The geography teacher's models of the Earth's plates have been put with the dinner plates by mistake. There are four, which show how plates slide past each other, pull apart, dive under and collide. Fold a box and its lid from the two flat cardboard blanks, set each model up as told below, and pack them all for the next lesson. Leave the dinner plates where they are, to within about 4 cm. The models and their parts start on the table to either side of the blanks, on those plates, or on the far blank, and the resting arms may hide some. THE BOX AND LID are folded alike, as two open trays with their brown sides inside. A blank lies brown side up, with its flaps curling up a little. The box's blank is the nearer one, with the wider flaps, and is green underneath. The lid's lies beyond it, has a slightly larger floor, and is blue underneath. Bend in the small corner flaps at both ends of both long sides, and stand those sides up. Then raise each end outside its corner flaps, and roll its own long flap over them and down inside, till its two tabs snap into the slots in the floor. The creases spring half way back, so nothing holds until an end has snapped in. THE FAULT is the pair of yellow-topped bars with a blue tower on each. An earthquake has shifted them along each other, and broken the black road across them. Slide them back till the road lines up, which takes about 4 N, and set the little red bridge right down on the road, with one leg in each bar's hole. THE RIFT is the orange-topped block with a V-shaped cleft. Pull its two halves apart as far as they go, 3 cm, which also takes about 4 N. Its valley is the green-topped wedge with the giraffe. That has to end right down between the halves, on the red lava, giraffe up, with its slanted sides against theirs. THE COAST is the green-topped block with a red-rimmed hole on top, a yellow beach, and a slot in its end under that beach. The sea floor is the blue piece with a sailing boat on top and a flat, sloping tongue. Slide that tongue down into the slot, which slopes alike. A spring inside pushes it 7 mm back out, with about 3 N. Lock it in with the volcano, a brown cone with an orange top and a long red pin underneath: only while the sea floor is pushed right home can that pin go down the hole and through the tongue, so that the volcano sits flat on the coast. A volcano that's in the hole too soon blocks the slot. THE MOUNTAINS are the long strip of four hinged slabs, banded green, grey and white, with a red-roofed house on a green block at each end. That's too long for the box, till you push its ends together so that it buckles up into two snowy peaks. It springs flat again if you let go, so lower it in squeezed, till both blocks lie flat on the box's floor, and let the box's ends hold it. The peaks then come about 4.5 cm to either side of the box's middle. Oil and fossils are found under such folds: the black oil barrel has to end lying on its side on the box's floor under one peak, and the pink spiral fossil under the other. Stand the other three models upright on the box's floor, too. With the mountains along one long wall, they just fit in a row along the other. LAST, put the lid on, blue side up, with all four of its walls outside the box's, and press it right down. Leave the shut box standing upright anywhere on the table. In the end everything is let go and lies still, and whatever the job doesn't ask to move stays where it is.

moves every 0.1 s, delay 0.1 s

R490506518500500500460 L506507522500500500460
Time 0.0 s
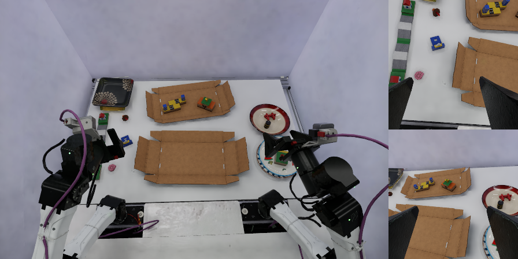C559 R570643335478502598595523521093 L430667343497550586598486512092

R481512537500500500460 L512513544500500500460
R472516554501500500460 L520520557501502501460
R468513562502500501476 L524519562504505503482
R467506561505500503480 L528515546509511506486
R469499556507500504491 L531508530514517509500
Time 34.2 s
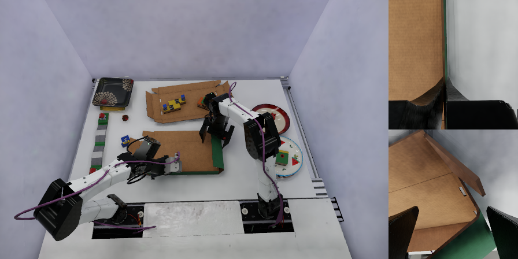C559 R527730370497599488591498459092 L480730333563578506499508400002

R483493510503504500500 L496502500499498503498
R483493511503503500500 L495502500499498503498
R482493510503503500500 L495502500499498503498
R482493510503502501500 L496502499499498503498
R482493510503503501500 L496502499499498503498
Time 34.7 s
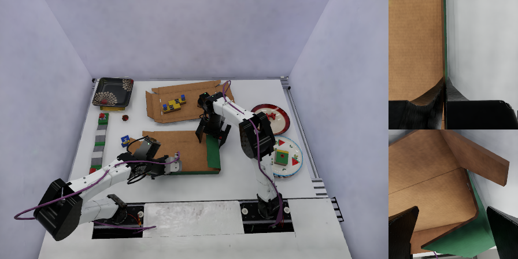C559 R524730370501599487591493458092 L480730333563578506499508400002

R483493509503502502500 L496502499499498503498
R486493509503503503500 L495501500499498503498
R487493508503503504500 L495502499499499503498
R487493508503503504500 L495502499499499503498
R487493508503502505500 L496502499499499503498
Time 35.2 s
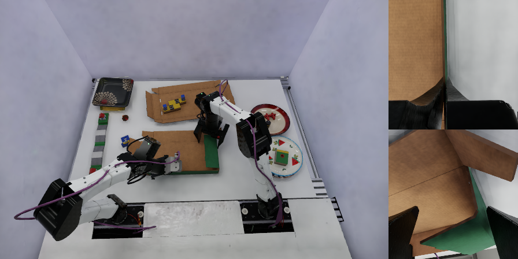C559 R523730370504599487590491458092 L480730333563578506500508400002

R487493508503502505500 L496502499499499503498
R486493508503502505500 L496502499499499503498
R487493508503502505500 L496502499499499503498
R486493508503502505500 L496502499499499503498
R486492508504502505500 L496501499498499502498
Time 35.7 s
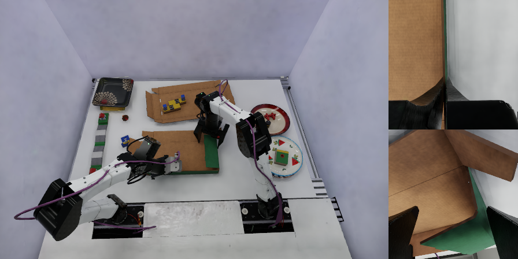C559 R523730370505599487590490458092 L480730333563578506500508400002

R486492508504502505500 L496501499
R486492508504502505500 L496501499
R486492508504502506500 L497501497
R486492508504502506500 L497501498
R488493508504502505500 L497501497
R488493508504502505500 L497501497
R488493508504502505500 L497501497
R488493508504502505500 L497501497
R488493508504502505500 L497501497
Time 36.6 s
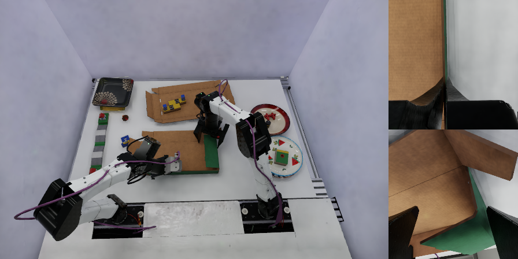C559 R523730370505599487590490458092 L480730333562578507500508400002

R488493507503501505500 L497501497
R489495506503501505500 L498501497
R491496504502500504500 L499501497
R493498502501500504500 L500501496
R494498502501500504500 L500501497
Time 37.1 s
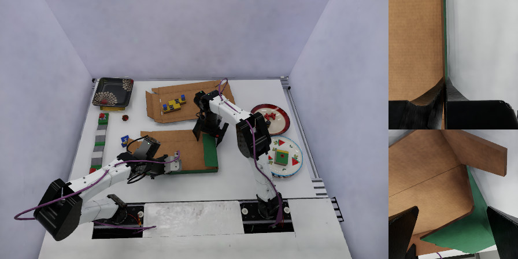C559 R522729372504599489590492456093 L479730334561579507502508400002

R494498502501500504500 L500501497
R494498502501500504500 L500501497
R502496505502500506500 L500502498500501500498
R510494509504500509500 L500502500500500500498
R518491511505500511500 L500502500
R525489513507499513500
R531486516509499512500 L500502500
R534487516509498510500 L500502500
R533488518508497506500 L500502500
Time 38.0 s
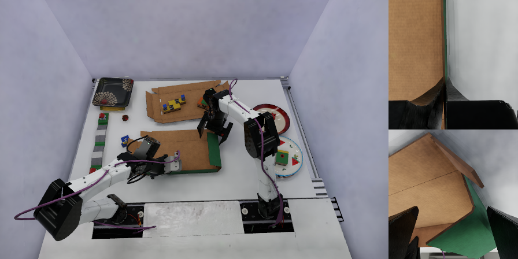C559 R527726375489599494588507453093 L479730334561579507502508400002

R530489520506497503500 L500502500
R527490524504498498500 L500502500
R524488529504499494500 L500502500
R520491524503499494500 L500502500
R522500518499500491500 L500502499
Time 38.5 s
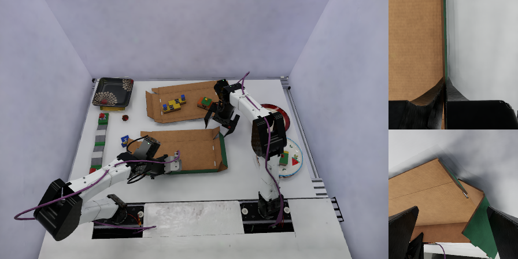C559 R531719386483598504587517454093 L479730334561579507502508400002

R527507510495501489500 L500502500
R529506513495501488500 L500502500
R528506510496501489500 L500502500
R528504507497501489500
R527504505497500490500 L500502500
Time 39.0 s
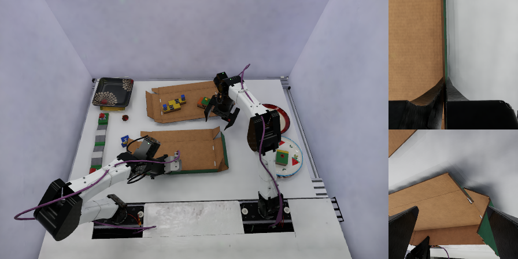C559 R532719391488599502587512452093 L479730334561579507502508400002

R525504506497500490500 L500502500
R525505508497501491500 L500502500
R526507507497501490500 L500502500
R526507506497501490500 L500502500
R526506506497501490500
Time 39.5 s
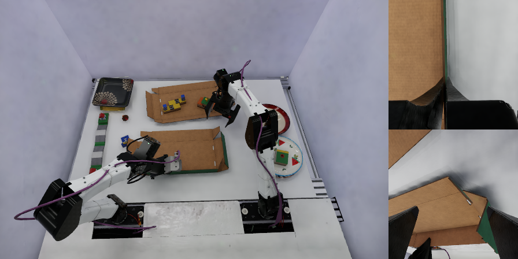C559 R533717394490600503587510451093 L479730334561579507502508400002

R524507504497500491500 L500502500
R524508501497500492500 L500502499
R523509499497500493500 L500502500
R523508499497500493500 L500502500
R522509499497500493500 L500502500
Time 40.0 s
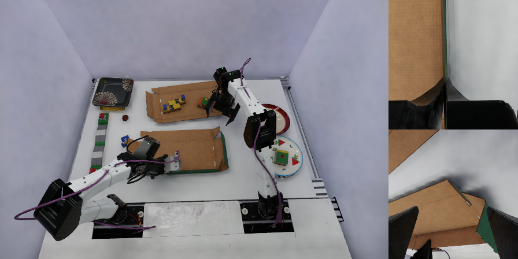C559 R534717396492600502587508451093 L479730334561579507502508400002

R522508499497500493500 L500502500
R522508500498500493500 L500502500
R521508500498500493500 L500502500
R521508501498500493500
R521508500498500494500 L500502500
R521508500498500494500 L500502500
R521509500498500494500 L500502500
R521508501498500494500 L500502500
R521509500498500494500 L500502500
R521508500498500494500 L500502500
R520509500498500494500 L500502500
R520509500498500494500 L500502500
R520509500498500494500 L500502499
R521509500498500494500 L500502500
R521508500498500494500 L500502500
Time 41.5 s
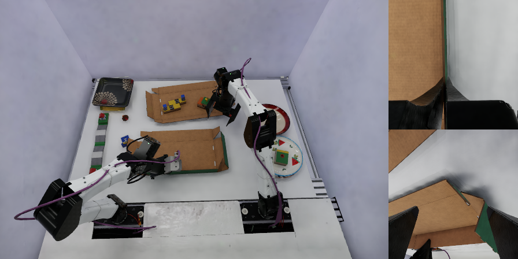C559 R535717395493600502587507450093 L479730334561579507502508400002

R519508500498500494500 L500502500
R516508499498499494500
R514508498497498495500 L500502500
R513508497497498495500 L500502500
R513508497497498495500 L500502500
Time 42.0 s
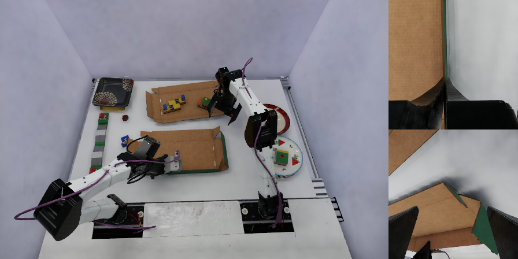C559 R536717396494600502586506450093 L479730334561579507502508400002

R513508498498499495500 L500502500
R513507499498499495500 L500502500
R512507496499493501461 L500502500
R512506494500487507461 L500502500
R511505491501481513473 L500502500
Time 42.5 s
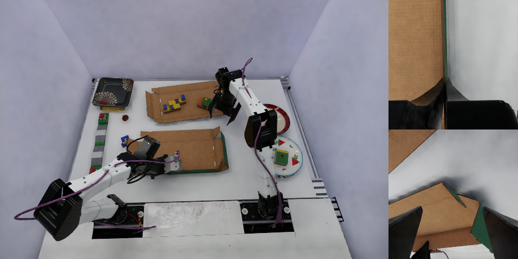C559 R537720395493600499588505453055 L479730334561579507502508400002

R510495494505479518500 L500502499
R506484498509477521500
R502480499512476523500
R500482497511475523500 L500502500
R500487494509475523500 L500502500
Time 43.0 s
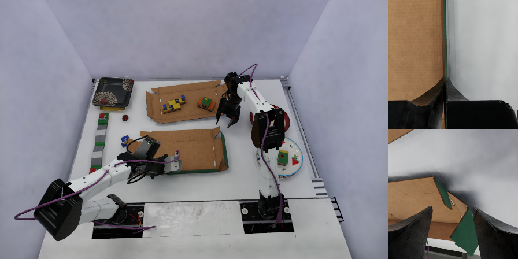C559 R540721392472596497593526473054 L479730334561579507502508400002

R501489494509475523500
R501489493508475523500
R501488493507481518500
R500488495506487512500 L500502500
R500491495505492507500
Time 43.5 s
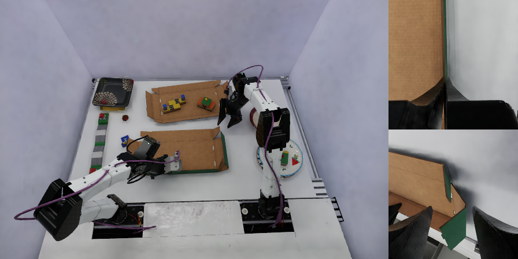C559 R541720391453588493588547494054 L479730334561579507502508400002

R501492495503495505500
R503493496503497503500 L500502500
R503492497503498503500 L500502500
R503492497503498503500 L500502500
R503492497502498502500 L500502499
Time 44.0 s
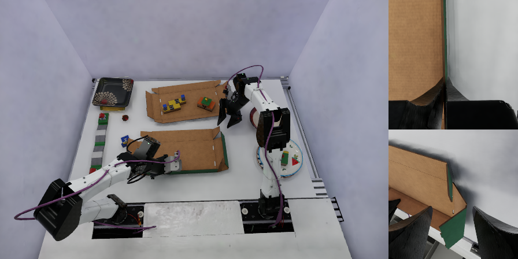C559 R541720391451587493587548497054 L479730334561579507502508400002

R503492497503498502500 L500502500
R503492497503498502500 L500502500
R504492497503498502500
R504492497503498502500 L500502500
R504492497503498502500 L500502500
R503492497502498502500 L500502500
R503492497502498502500
R502492497502499502500 L500502500
R502492497502499502500 L500502500
R502492498502499502500 L500502500
R502492498502499502500 L500502500
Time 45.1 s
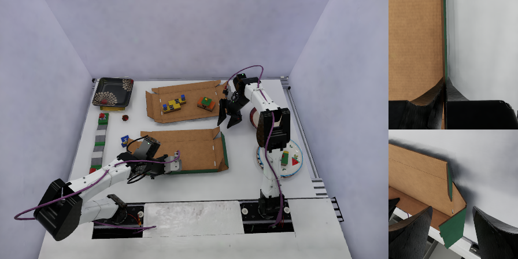C559 R541720390451587492587549498054 L479730334561579507502508400002

R502492498502499502500
R502492498 L500502499
R502492498 L500502500
R502492498 L500502500
R502493499
R502495499 L500502500
R499503499 L500502499
R496510499 L500502500
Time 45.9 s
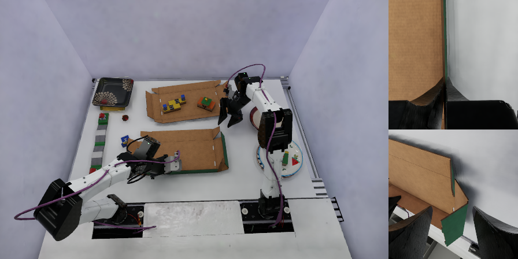C559 R541717390450586494586550499054 L479730334561579507502508400002

R494514499 L500502500
R493515501 L500502500
R491516501
R489516501 L500502500
R487517501 L500502500
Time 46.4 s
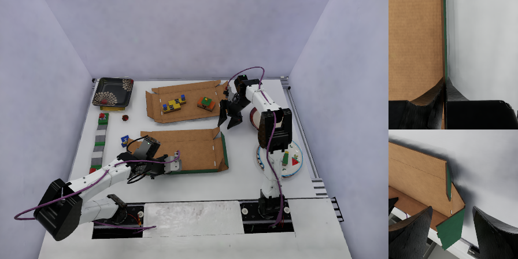C559 R541722389450586494586551499054 L479730334561579507502508400002

R485517501 L500502500
R486517501 L500502500
R487517500
R489517500 L500502500
R490517500 L500502500
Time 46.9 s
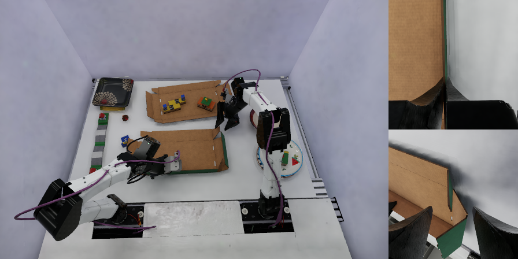C559 R538725390449586495586551501054 L479730334561579507502508400002

R490518499 L500502500
R489519499
R491518498 L500502500
R492515499
R494514499497501499500 L500502500
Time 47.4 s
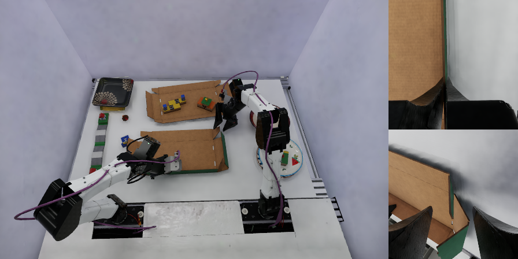C559 R536726390449586496586551501054 L479730334561579507502508400002

R495514498497501499500 L500502500
R495514498497501499500 L500502500
R495514498497500499500
R495512498497500499500 L500502500
R495512498497500499500 L500502500
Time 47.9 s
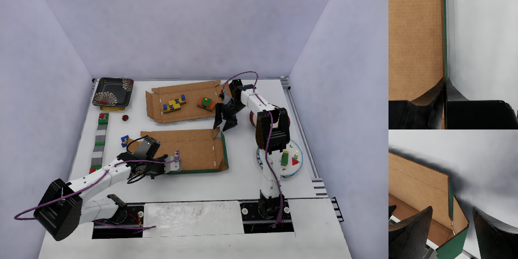C559 R536727390449586496586551501054 L479730334561579507502508400002

R495511498497500499500 L500502500
R495511498497501499500 L500502500
R495511498497501499500 L500502500
R495511498497500499500 L500502500
R495511498497500499500 L500502500
R495511498497500499500 L500502500
R495511498497500499500 L500502499
R495511498497500499500 L500502500
R495511498497500499500 L500502500
R495511498497500499500
R495511498497500499500 L500502499
R495511498497500499500 L500502500
R496511499497501499500 L500502500
R499510500497501499500 L500502500
R501509501 L500502500
R501508501 L500502500
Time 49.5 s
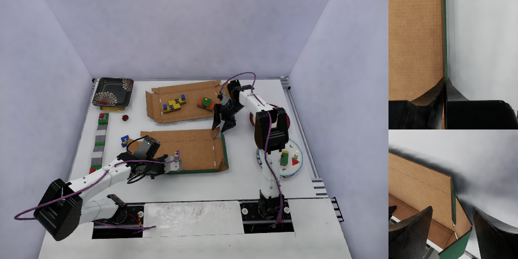C559 R535728389449586495586551500054 L479730334561579507502508400002

R501507501
R501507501 L500502500
R501507501499501499460 L500502500
R501506501499501499460 L500502500
R501503501500500500460 L500502500
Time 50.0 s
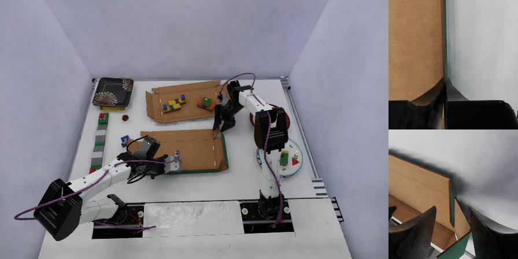C559 R535729389449586494586551499030 L479730334561579507502508400002

R501502501500500500484 L500502499
R501502501500500500491 L500502500
R501502501 L500502499
R501502501 L500502499
R501502501 L500502499
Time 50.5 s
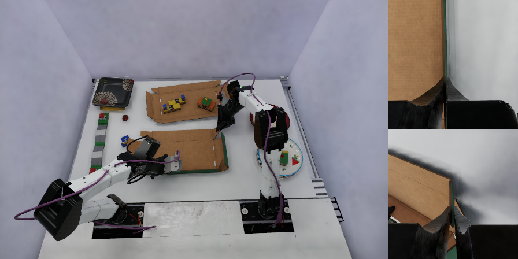C559 R535729389449586495586551501004 L479730334561579507502508400002

R501502501 L500502500
R501502501
R501502501 L500502499
R501502501 L500502499
R501502501 L500502499
R501502501
hold
L500502500
L500502500
R501498499500501499497
R501494497501502499497 L500502499
R501491496502503499497 L500502499
R501488495503503499497 L500502499
R502485494505504499497 L500502499
R502481493505504499497 L500502499
R502479491506504499497
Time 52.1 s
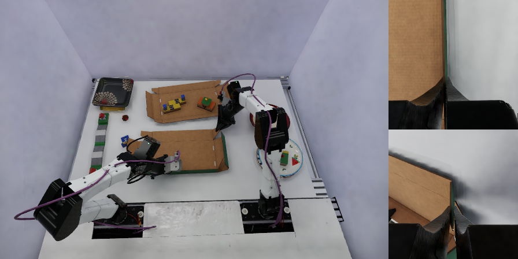C559 R535730390448586497586552500004 L479730334561579507501508400002

R502477491506505499497
R501475490508505500497
R500474489509506500497
R499473489511506501497
R497473490512507502497
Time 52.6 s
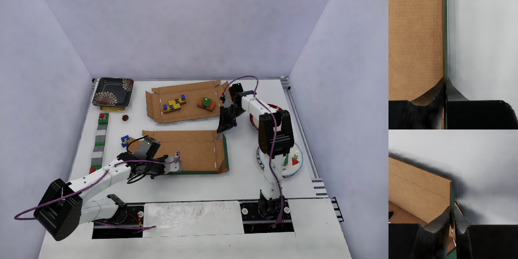C559 R536729386451587505587550499004 L479730333561579506499509400003

R496473493510506502497 L500502501499497500498
R494474493510506503497 L500502501499497500498
R493475493511507503497 L500502501499497500498
R494477493510506504497 L500502501499497500498
R493475495507505504497 L500502502499496500498
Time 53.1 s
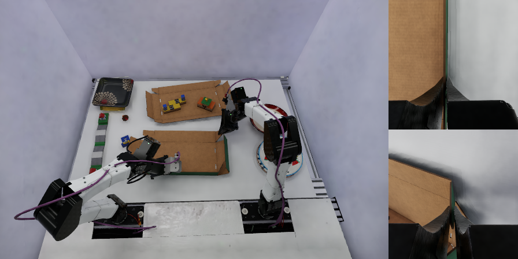C559 R537728383453586516588548500004 L479730333561579506498509400003

R492476498505504504497 L500502502499496500498
R492479498504503504497 L500502502499496500498
R492479498504503505497 L500502502499496500498
R492479498504503505497 L500502502499496500498
R492478498504502505497 L500502502499496500498
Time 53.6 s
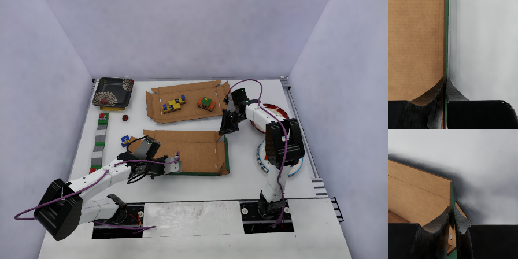C559 R537728383453586518588548500004 L479730333561579506498509400003

R492477498504502505497 L499502502499496500498
R492477498504502505497 L499502502499496500498
R492477498504502505497 L499502502499496500498
R492477498504502505497 L500502502499496500498
R492477498504502505497 L500502502499496500498
R492477498504502505497 L500502502499496500498
R492478498503502504496 L500502502499496500498
R492481499502501504496 L500502502499496500498
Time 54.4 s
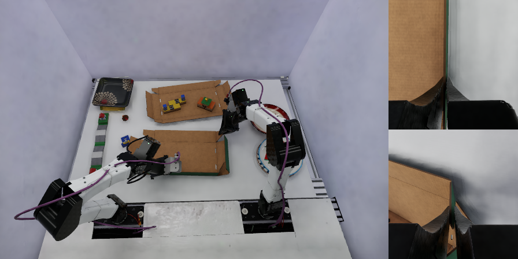C559 R537726383453586520587549499005 L479730333561579506498509400003

R492487499501500503496 L500502502499496500498
R493493500 L500502502499496500498
R493494500 L500502502499496500498
R493494500501499503496 L500502502499496499498
R493494500501499503496 L499502502499496499498
R493494500501499503496 L500502502499496500498
R493494500 L500502501499497500498
R493494500501499503496 L500502501499497499498
R493494500 L500502502499496499498
R493494500 L500502502499497500498
R493494500 L500502501499497500498
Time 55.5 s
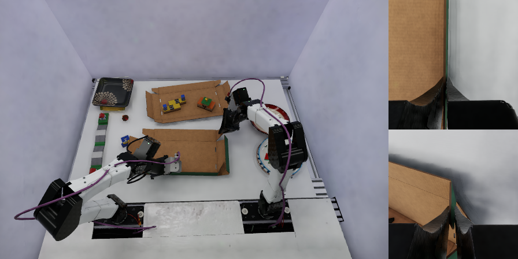C559 R537723383452585522587549498005 L479730333561579506499509400003

R494495500 L500502501499497500498
R497499500500499501540 L501502501499497499498
R501503499499500500540 L501502501499497499498
R503504499500498498539 L501502501499497499498
R512507502502497494508 L501502500499497499498
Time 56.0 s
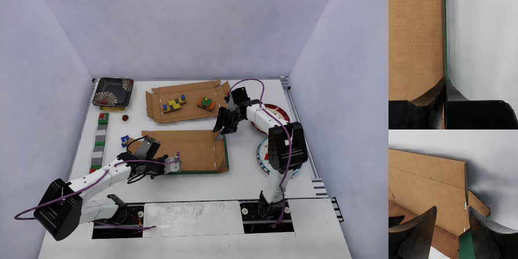C559 R533721382447582521583555494046 L479730334561579507499509400002

R518500505503497493500 L501502500499497499498
R523492508503496492500 L501502500499497499498
R525487512502498490500 L500502501499497499498
R527483515500500488500 L500502501499497499498
R528490517496504483500
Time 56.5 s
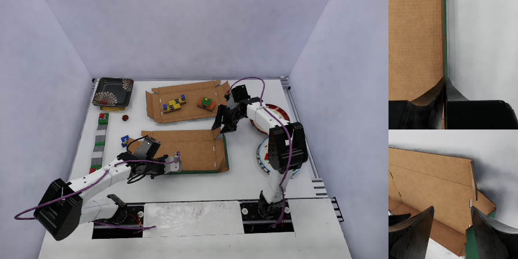C559 R532715384447582522583556494050 L479730334561579507500509400002

R531502516492508478500 L501502499
R533516515486512473500 L501502499
R535529513481515469500 L501502498
R533534510477517467500 L501502498
R533533508477517466500 L501501498
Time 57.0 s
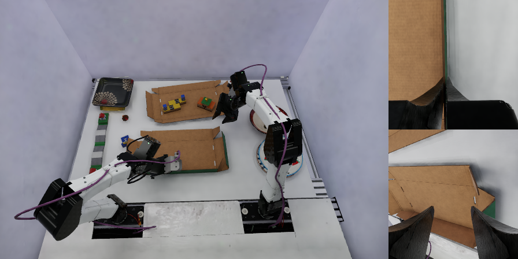C559 R533709392462590520586543473050 L479730334561579508502509400002

R534530506476518465500 L500502498
R537528504476518464500 L500502498
R538525497480511469500 L500502498
R538524489484505475500 L501502498
R538521481487499480500 L501502498
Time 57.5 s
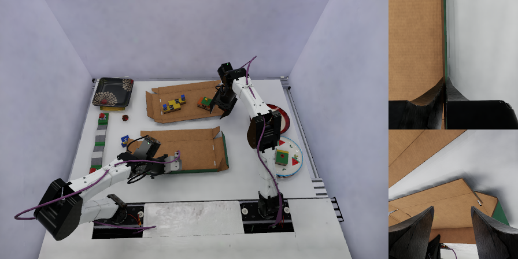C559 R533713399484598508583518447050 L479730334561579508502509400002

R534516486491496483500 L501502498
R531515493494494485500 L501502498
R530515496496493486500 L501502498
R529515496496492486500 L501502498
R529515497496492486500 L500502498
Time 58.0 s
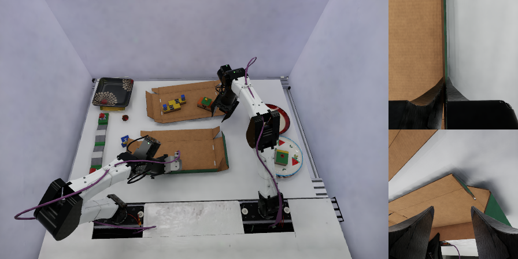C559 R534713396486599504582513444050 L479730334561579508502509400002

R529515497496492486500 L500502498
R529515497497492486500 L500502498
R529515498497492486500 L501502498
R529515498497492486500 L501502498
R528515498497492487500 L501502498
R528515498497492487500 L501502498
R528515498497492487500 L501502498
R528515498497492487500 L501502498
R528515497497492487500 L501502498
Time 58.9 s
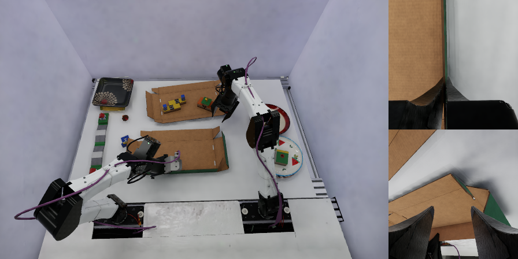C559 R534713396487599503582512444050 L479730334561579508502509400002

R527514498497492487500 L501502498
R524513498497493489500 L501502498
R521513499497493490500 L500502498
R520511500498493491500 L500502498
R519510501498493492500 L500502498
